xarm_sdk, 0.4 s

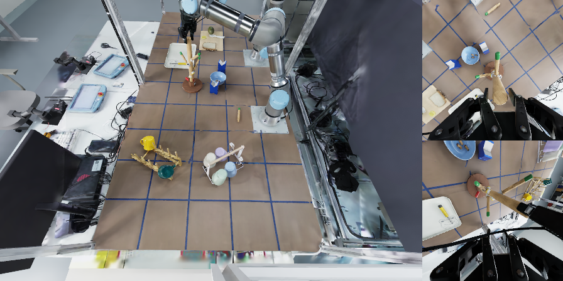R 614 -72 391, 47 42 -77, 6 86 51, 34. L 591 33 385, 0 2 -100, 64 77 1, 54. Camera 447 1137 1015, -2 -49 -87, -100 -1 3
right.set_servo_cartesian([613.8, -71.6, 390.7, 146.7, 22.2, 162.0])
right.set_gripper_position(327)
left.set_servo_cartesian([590.6, 33.5, 385.1, 179.3, -0.5, 140.0])
left.set_gripper_position(520)

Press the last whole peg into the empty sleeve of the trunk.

right.set_servo_cartesian([613.7, -71.4, 390.5, 146.7, 22.2, 161.9])
left.set_servo_cartesian([589.8, 32.4, 455.9, 179.3, -0.5, 140.0])
left.set_gripper_position(518)
